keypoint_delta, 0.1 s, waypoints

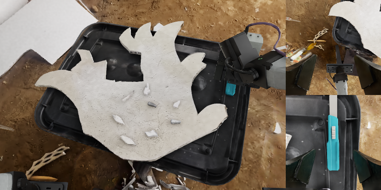R 265 660 382, 24 77 59, 95 -5 -32, 86. L -438 407 292, 2 88 47, 100 -1 -3, 87. Camera 709, -7 90 44, 100 8 0

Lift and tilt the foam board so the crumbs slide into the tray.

R491467491500504497503510479 L500500500
